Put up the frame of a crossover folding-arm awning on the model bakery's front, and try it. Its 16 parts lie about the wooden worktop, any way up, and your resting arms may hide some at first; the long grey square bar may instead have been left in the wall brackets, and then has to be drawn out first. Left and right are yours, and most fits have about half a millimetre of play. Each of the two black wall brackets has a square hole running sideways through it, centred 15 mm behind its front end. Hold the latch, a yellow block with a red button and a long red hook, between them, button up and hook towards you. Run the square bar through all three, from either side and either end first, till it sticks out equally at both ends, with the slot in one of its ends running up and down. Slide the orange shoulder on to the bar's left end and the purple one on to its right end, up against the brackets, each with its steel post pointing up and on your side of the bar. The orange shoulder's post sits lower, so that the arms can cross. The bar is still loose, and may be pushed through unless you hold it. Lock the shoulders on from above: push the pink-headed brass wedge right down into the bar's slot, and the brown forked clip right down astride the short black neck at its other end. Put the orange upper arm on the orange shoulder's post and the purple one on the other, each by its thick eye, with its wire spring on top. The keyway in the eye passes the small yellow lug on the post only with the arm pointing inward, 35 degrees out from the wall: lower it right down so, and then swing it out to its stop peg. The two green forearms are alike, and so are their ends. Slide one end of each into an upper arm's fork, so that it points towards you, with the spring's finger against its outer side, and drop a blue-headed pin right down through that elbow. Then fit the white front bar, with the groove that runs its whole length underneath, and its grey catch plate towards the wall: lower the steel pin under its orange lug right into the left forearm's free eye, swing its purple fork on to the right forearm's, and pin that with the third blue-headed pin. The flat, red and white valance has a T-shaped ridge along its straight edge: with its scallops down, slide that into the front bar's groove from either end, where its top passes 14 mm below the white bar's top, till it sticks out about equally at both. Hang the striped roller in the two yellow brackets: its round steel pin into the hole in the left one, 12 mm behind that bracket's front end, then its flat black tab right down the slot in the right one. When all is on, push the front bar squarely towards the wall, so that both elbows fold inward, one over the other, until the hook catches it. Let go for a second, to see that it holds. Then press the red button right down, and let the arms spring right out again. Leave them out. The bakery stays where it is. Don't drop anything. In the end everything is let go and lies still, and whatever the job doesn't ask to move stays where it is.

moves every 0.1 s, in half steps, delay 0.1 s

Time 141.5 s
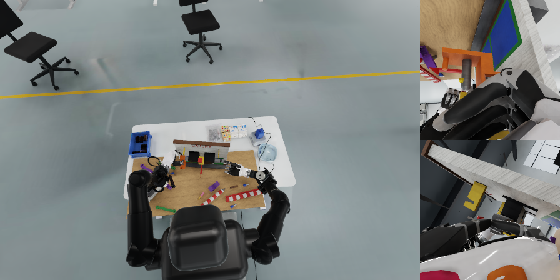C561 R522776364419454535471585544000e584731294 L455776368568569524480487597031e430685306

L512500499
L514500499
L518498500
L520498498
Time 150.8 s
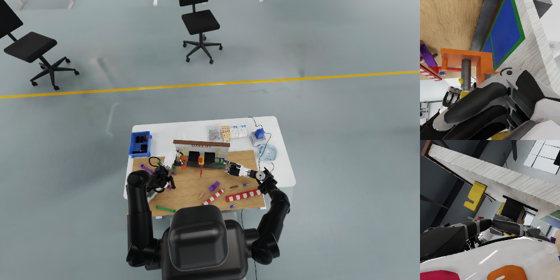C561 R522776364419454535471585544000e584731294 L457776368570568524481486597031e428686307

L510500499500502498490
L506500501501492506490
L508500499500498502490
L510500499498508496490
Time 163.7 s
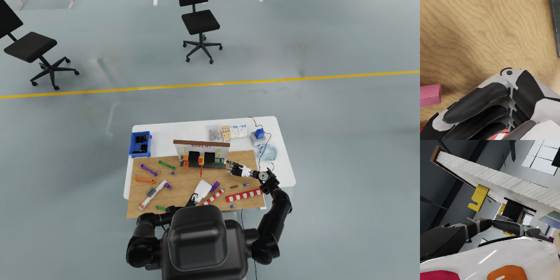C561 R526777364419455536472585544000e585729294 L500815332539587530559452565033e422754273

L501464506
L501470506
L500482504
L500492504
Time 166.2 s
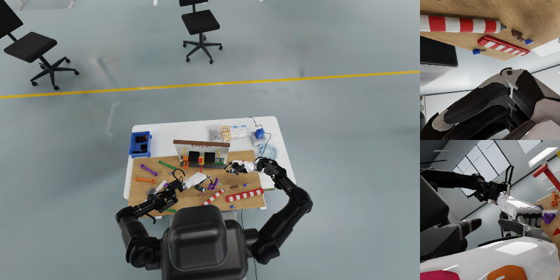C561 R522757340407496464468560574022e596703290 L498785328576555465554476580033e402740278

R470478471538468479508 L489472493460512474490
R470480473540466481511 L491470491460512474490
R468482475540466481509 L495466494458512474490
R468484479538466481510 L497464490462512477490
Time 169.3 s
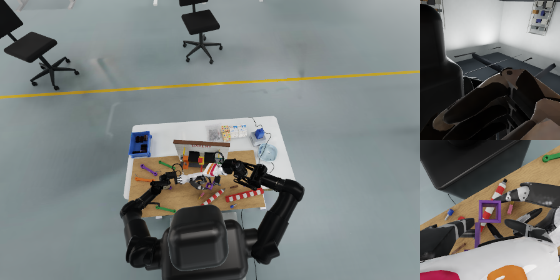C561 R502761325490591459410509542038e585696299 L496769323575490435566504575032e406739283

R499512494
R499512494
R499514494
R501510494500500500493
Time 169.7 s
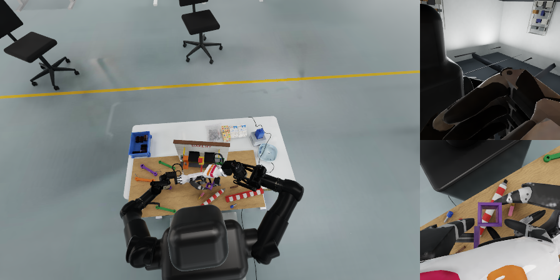C561 R501764324490590458410510543038e585697299 L496769323575490435566504575032e406739283

R500504496500498500493
hold
hold
hold
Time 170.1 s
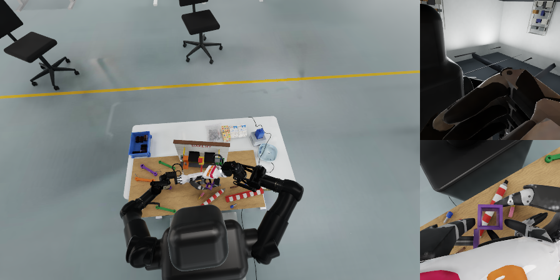C561 R501765323490590458410510542037e585697299 L496769323575490435566504575032e406739283

hold
R500500500500500500466
R500500500500500500466
R500498502500500500475
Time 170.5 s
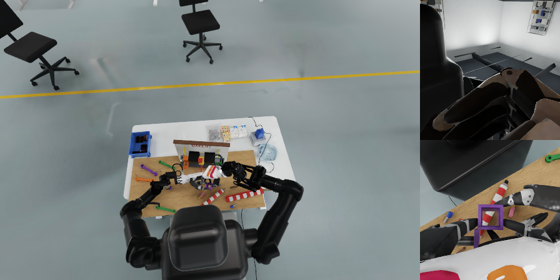C561 R501765323490590458410510542029e585697299 L496769323575490435566504575032e406739283

R500498502500500500475
R500500500500500500475
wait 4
L500500500500500500514
L500500500500500500507
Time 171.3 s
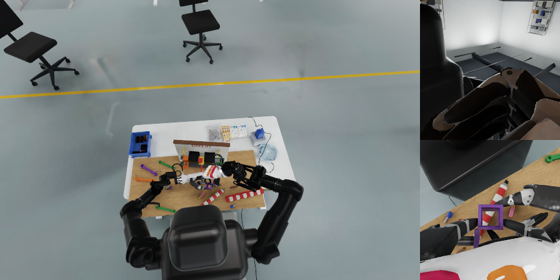C561 R501765323490590458410510542029e585697299 L496769323575490435566504575032e406739283

hold
hold
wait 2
L500500500500500500509
L500500500500500500509
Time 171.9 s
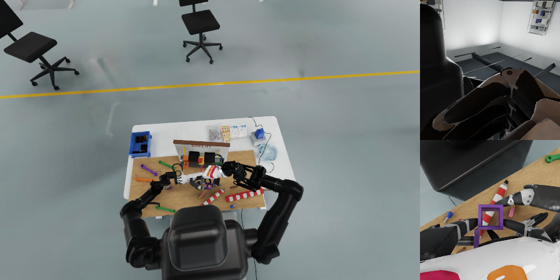C561 R501765323490590458410510542029e585697299 L496769323575490435566504575033e406739283

L500500500500500500506
hold
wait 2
L500500500500500500508
L500500500500500500508
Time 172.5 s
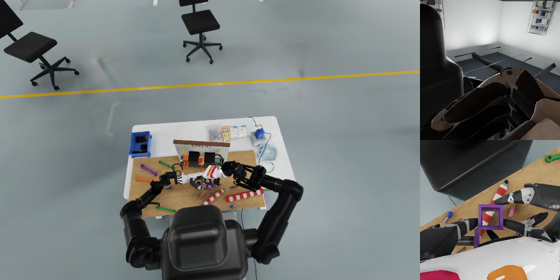C561 R501765323490590458410510542029e585697299 L496769323575490435566504575036e406739283

L500500500500500500506
hold
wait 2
L492502505
L485502511
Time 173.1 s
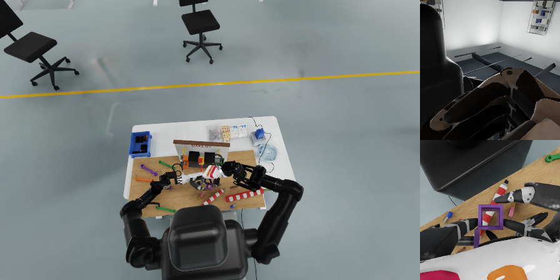C561 R501765323490590458410510542029e585697299 L496769323575489435566503575040e406739284

L474506524
L465506533
L476506524
L493502509
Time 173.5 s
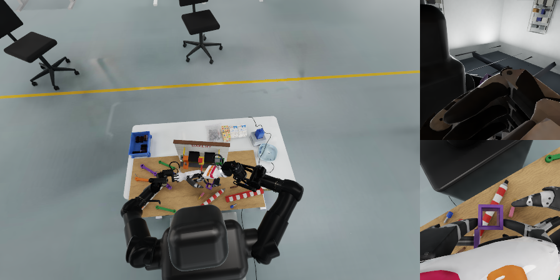C561 R501765323490590458410510542029e585697299 L491770327575489435566503575040e407738285

hold
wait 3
R504486504494506501490
R507472509490514503490
R516474521483524507490
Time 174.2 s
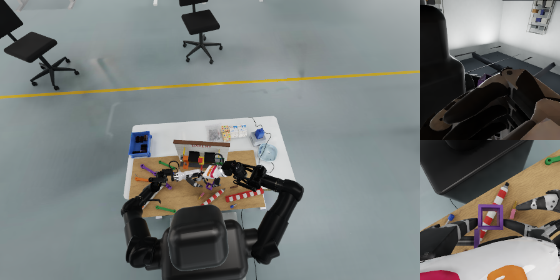C561 R502763323489589455411511544029e585697299 L490770328575489435566503575040e407738286

R522484526475532510490
R529498531469540511490
R531504531467542511490
R533510531465542511490
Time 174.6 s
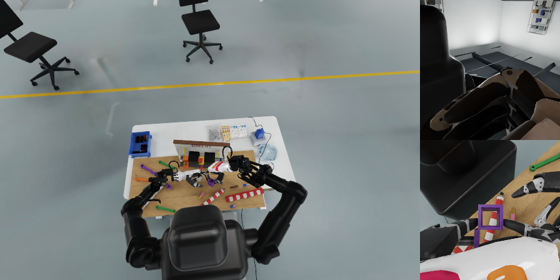C561 R505760327470577444423515562029e588698297 L490770328575490435566503575040e407738286

R531514531465542511490
R533516531465544511490
R534516529465544511490
R534518529465544511490
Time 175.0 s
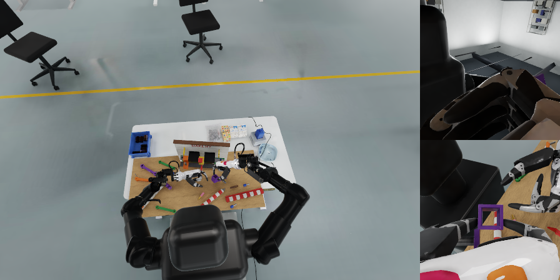C561 R511762333445558439443527577029e591701294 L490770328575490435566503575040e407738286

R532520529465542511490
R532522529465542511490
R532522529465542511490
R532522529465542509490
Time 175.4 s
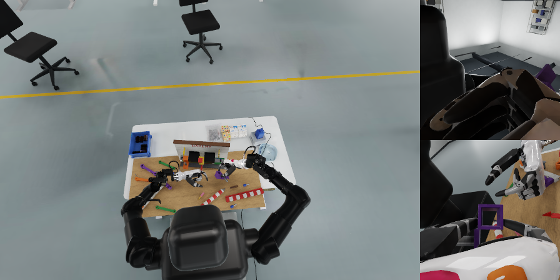C561 R516764338423537448465544583029e593704293 L490770328575490435566503575040e407738286

R532520529465542509490
R532520529465542511490e509522491
R532522529465542511490e509522491
R530524527465544511490
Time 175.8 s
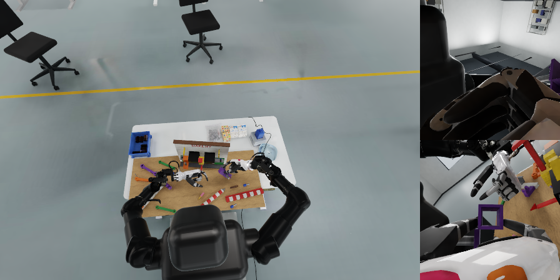C561 R521767345407518467485563576029e595707292 L490770328575490435566503575041e407738286

R528522527465542511490
R528522525465542513490
R528522527465542511490
R524524524465540511490e498500504
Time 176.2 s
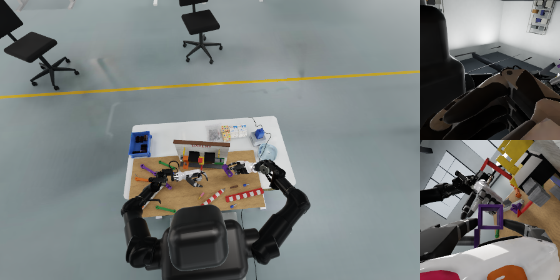C561 R526771351400504496501580560029e596710290 L490770328575490435566503575041e407738286

R522520528467542513490e495496506
R520520528467540511490
R518520528465540511490
R512520523467538511490
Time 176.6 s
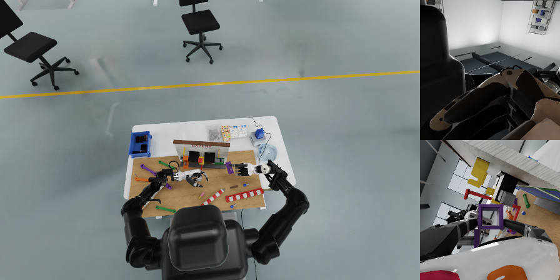C561 R531774357404498527508593536029e595711291 L490770328575490435566503575041e407738286

R506518521469534511490
R498514518475528510490
R492512517479524508490e487496513
R483508513486516505490e484492517
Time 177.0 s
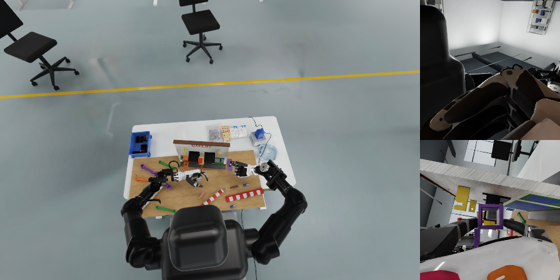C561 R532777362413499550506599514029e594713292 L490770328575490435566503575041e407738286

R475504510492510501490
R480500504496504502490
R490500499
hold
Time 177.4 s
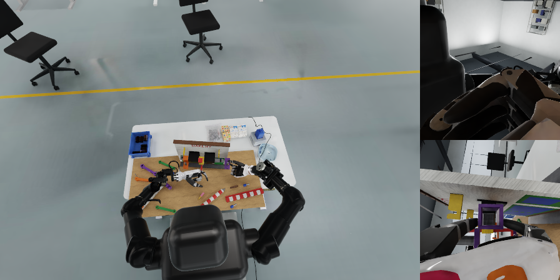C561 R529779364417501555506600508029e592712294 L490770328575490435566503575041e407738285

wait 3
L480498502500492498494
L462494503502484498494
L433498514500476500487
L414502525496470502489
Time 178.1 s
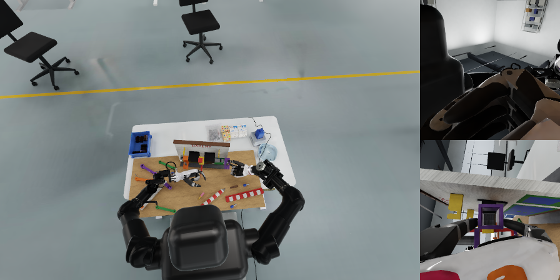C561 R528778364417501555506600508029e592712294 L486769329579489440560502580037e402737282

L400512541493464509487
L395518551491464513491
L398520563488464517488
L404524570486466521492
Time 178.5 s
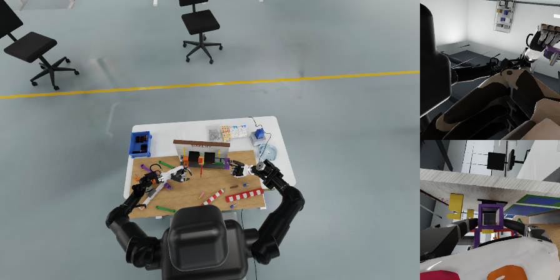C561 R528778364417501555506600508029e592712294 L467770338592492462539509592017e393734275

L413526577484468523490
L420524585486468525492
L436522589488470527500
L448522590488472527500
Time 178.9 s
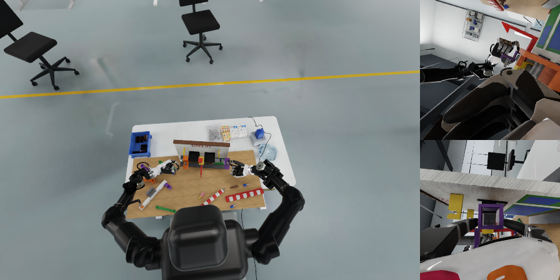C561 R528778364417501555506600508029e592712294 L450776353599506484514526596000e391730276

L473518582488478523500
L492514574490482519500
L516506550495490512500
L531502531497494506500
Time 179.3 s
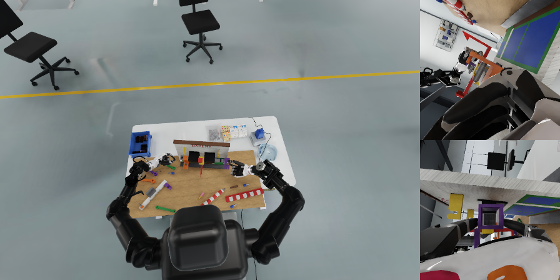C561 R528778364417501555506600508029e592712294 L444780368598522499494534594000e395728282

L523502512e515512507
L512498503e506510499
L504504496
L504504496
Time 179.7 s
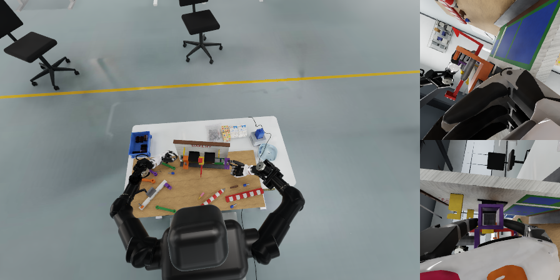C561 R528778364417501555506600508029e592712294 L447780371597524501491535593000e398729285

hold
hold
hold
hold
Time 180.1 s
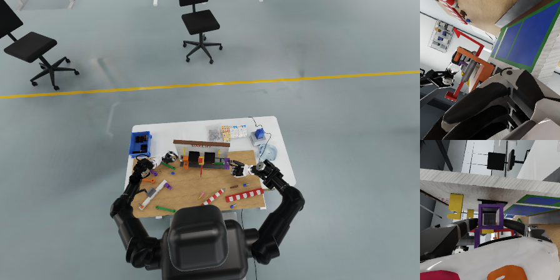C561 R528778364417501555506600508029e592712294 L447781371597524500491535593000e398729284

hold
R496498500 L504500500
R492498497 L506500501
R494498497 L504500498
R496500500 L504500498
R496500502 L506500501
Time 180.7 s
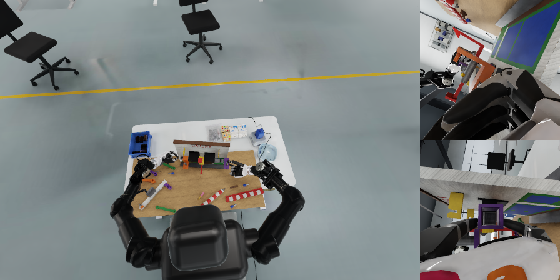C561 R527778364417501555506600507029e591712294 L448781370597523500491535593000e398730284

R494500501e493488507 L506500501
R492498499e493484507 L508498501
R492498499 L508498501
R490500499 L510500501
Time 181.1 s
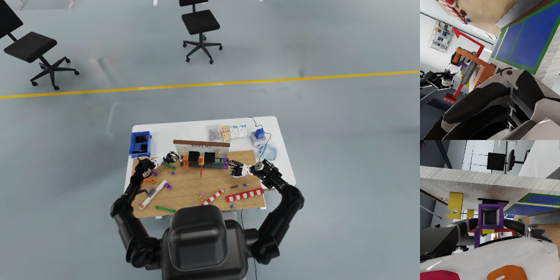C561 R526778364417501555506600507029e590710295 L449781370597524500491535593000e398730285

R492502499 L506500501
R492500499
R492500499
R490500501
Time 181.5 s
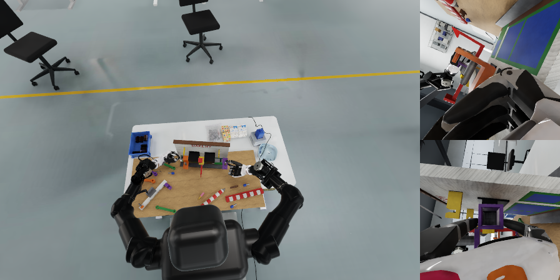C561 R525778364417501555506600507029e590710296 L450781371597524500491535593000e398730285

R492498501e494490505
Re495490506
hold
hold
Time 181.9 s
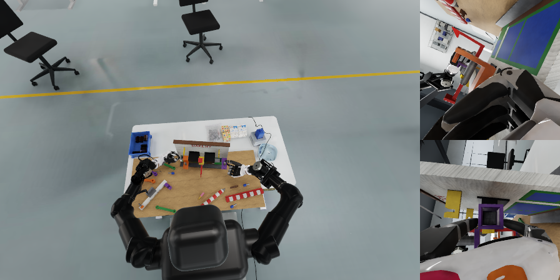C561 R524778364417501555506600507029e589709297 L450781371597524500491535593000e398730285

hold
R496498502
R492498501
R488498501
R488498501
R490498501
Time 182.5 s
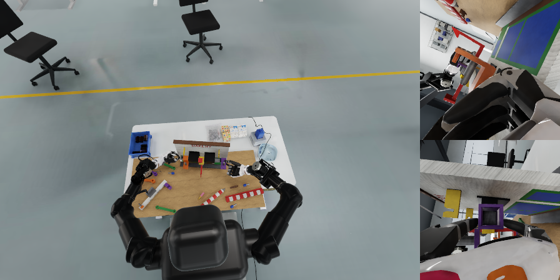C561 R523778364417501555506600507029e588709297 L450781371597524500491535593000e398730285

R492500501
R492500501
R492498501e491490507
R492498501e491488507
